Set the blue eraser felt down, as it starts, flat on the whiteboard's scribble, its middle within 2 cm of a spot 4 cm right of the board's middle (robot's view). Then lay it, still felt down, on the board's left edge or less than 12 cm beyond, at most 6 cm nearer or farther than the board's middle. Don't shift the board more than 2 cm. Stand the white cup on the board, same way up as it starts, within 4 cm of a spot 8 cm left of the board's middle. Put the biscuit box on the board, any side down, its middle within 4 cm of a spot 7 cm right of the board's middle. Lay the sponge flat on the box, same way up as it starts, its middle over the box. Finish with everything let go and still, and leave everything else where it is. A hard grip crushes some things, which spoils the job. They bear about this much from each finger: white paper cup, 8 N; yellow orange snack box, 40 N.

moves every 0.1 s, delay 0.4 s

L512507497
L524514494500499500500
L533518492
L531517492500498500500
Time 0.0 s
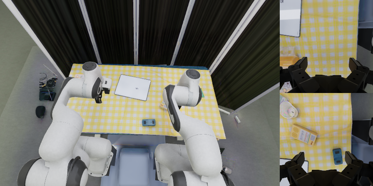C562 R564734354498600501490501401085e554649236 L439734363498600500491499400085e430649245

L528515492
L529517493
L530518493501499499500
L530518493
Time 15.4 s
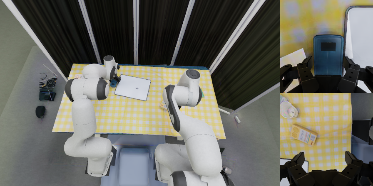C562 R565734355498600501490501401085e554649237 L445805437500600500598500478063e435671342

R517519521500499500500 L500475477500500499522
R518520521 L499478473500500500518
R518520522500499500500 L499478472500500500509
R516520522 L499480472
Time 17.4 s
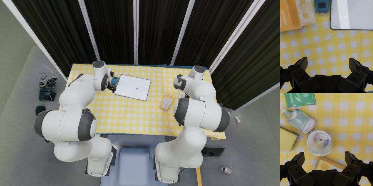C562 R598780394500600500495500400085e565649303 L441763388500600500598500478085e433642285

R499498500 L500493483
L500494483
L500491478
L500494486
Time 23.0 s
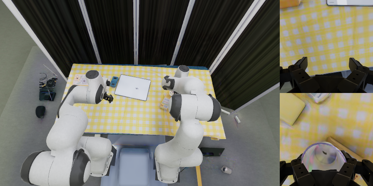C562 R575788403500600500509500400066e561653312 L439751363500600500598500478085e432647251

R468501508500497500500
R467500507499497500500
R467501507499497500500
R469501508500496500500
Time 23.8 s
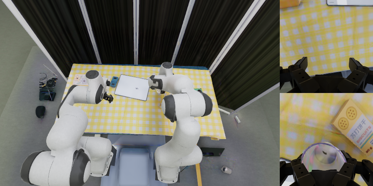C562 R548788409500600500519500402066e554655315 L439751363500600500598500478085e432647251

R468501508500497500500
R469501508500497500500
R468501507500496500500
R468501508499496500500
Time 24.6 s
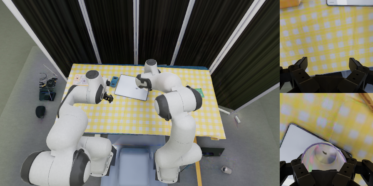C562 R520788415500600500530500405066e546660320 L439751363500600500598500478085e432647251

R467501508499497500500
R468501508499496500500
R469501508500496500500
R467501508500497500500
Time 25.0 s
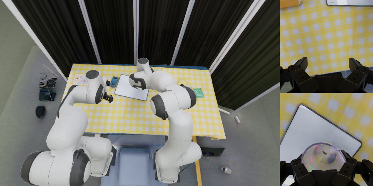C562 R507788418500600500535500406066e542664323 L439751363500600500598500478085e432647251

R466502507500497500500
R468502508499497500500
R468504509499497500500
R468506509499497500500
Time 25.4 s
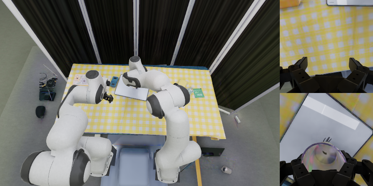C562 R493788421500600500540500408066e537669327 L439751363500600500598500478085e432647251

R481505505
R486509504500498500500
R488510504
R483513505500498500500
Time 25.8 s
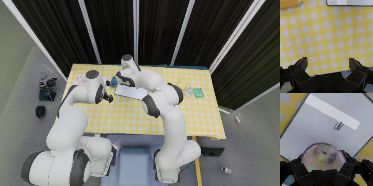C562 R479789425500600500544500410066e531675330 L439751363500600500598500478085e432647251

R489509503
R497507502500499500500
R500507502
R497511500500498501500
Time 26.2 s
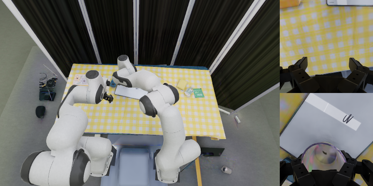C562 R472793426500600500547500412066e528680333 L439751363500600500598500478085e432647251

R496511501
R497507501
R499506502
R499507501
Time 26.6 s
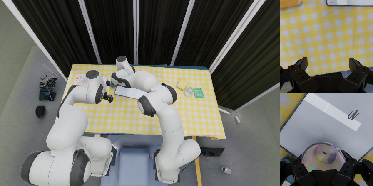C562 R470796427500600500548500412066e526683334 L439751363500600500598500478085e432647251

R499508501
R500505501500500500519
R500502501500500500519
R500501501500500500516
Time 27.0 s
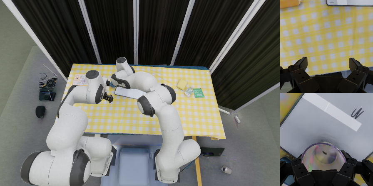C562 R470799427500600500549500413066e526685335 L439751363500600500598500478085e432647251

R499501500500500500507
hold
hold
hold
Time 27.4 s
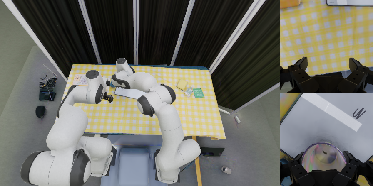C562 R470801427500600500549500413082e526686335 L439751363500600500598500478085e432647251

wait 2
R500491500
R500482500
R501470499
R501466498
R514480492499498500500
R527496487499496500500
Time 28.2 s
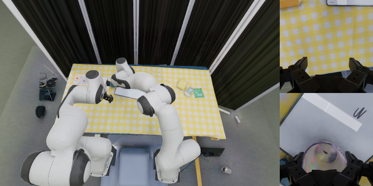C562 R469799428500600500549500413085e526685335 L439751363500600500598500478085e432647251

R535505485499495501500
R532501486500495502500
R529497485500495501500
R530498484500495501500
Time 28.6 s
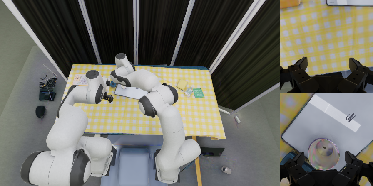C562 R473789426501600500551499414085e528679332 L439751363500600500598500478085e432647251

R531500485500495501500
R531500486500495501500
R530498485500496501500
R529498485500496501500
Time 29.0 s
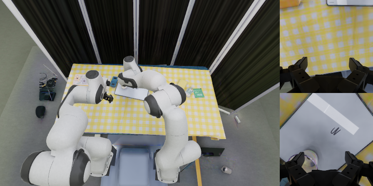C562 R486790421501600500557499418085e535671328 L439751363500600500598500478085e432647251

R531499485500495501500
R531500486500495501500
R530500486500495501500
R529499485500495501500
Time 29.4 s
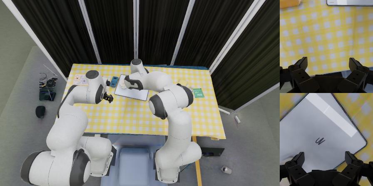C562 R499790415501600500562499422085e541664324 L439751363500600500598500478085e432647251

R530498485500496501500
R531499485500496500500
R531499486500495500500
R530500486500495501500
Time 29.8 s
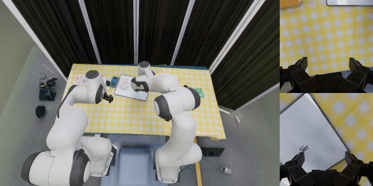C562 R512790410500600500568500427085e546660320 L439751363500600500598500478085e432647251

R531499486500496501500
R531499486500496501500
R529499486500495500500
R530499486500495501500
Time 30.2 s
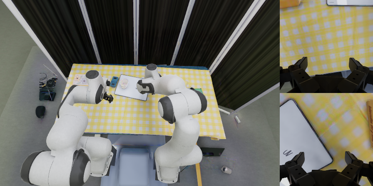C562 R525790404501600499573499432085e550656315 L439751363500600500598500478085e432647251

R531499486500495501500
R531499486501495501500
R530499485501496500500
R529500485500496500500
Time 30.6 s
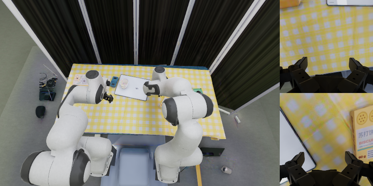C562 R538790399501600499577499437085e554653310 L439751363500600500598500478085e432647251

R518499491
R515500493500498501500
R514501493500497501500
R519501491500497501500
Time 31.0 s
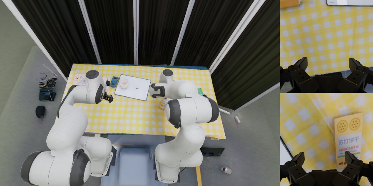C562 R551789393501600500582499442085e557650306 L439751363500600500598500478085e432647251

R513500494
R506502495501499500500
R505504495501498500500
R508506495
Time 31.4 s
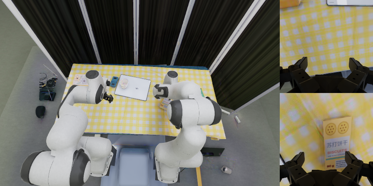C562 R559790391500600499584499445085e559649304 L439751363500600500598500478085e432647251

R507505496
R505504498500499500500
R505505497
R507505497500499500500
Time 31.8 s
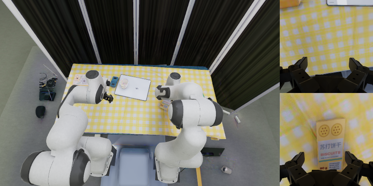C562 R562791389500600500585500447085e560649304 L439751363500600500598500478085e432647251

R505504497
R502502498
hold
hold
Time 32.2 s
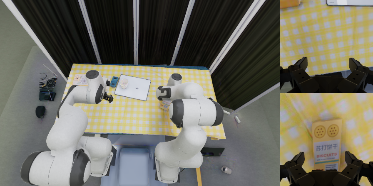C562 R564793388500600500586500448085e561650304 L439751363500600500598500478085e432647251

hold
R501512499500498500500
R502524499
R502530499
R502525501
R501513502
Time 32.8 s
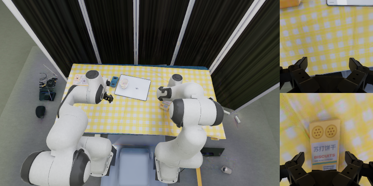C562 R565794387500600500586500449085e561650306 L439751363500600500598500478085e432647251

R500509501
R500505500500499500460
R500503501500499500460
R501500501500500500460
